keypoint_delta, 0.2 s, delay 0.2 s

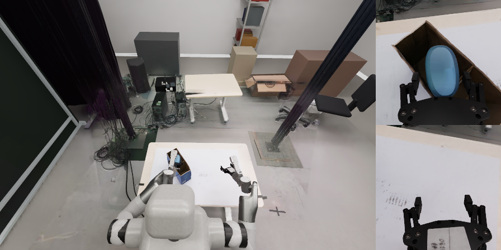R 296 1057 563, -21 58 79, 97 -1 26, 70. L -85 1056 602, 11 60 79, 99 0 -14, 70. Camera 1249, 0 73 68, 100 -1 0

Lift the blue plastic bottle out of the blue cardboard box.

L507507507493501504492502496
